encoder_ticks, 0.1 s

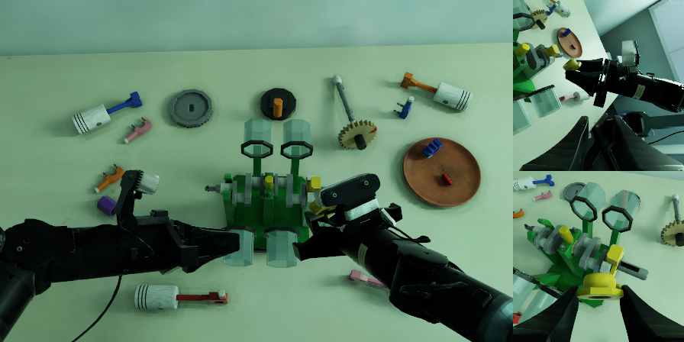R joints 45 78 -38 -46 15 65, 279 -89 171, 63 35 -70, 39 -92 -11, 42. L joints -15 68 -40 -76 57 42, 205 57 280, 19 -90 -39, -41 -44 80, 25. Camera 18 12 855, 44 0 -90, -2 -100 -1
2565,2939,1611,1520,2224,2789,42,1882,2824,1588,1187,2701,2520,25

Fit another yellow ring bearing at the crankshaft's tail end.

2576,2881,1601,1536,2170,2856,0,1881,2812,1574,1179,2715,2376,25
